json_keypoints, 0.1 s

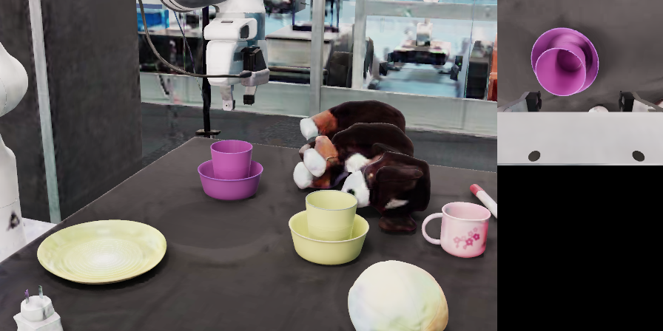R 381 242 163, 3 -13 -99, 1 99 -13, 79. Camera 844 -886 482, -35 87 -34, 93 37 0
{"arm": {"points": [377.1, 257.4, 282.0, 380.0, 192.3, 169.7, 381.1, 290.7, 156.6]}}

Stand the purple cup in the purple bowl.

{"arm": {"points": [379.0, 260.2, 287.4, 379.1, 196.4, 174.3, 378.2, 295.2, 162.3]}}
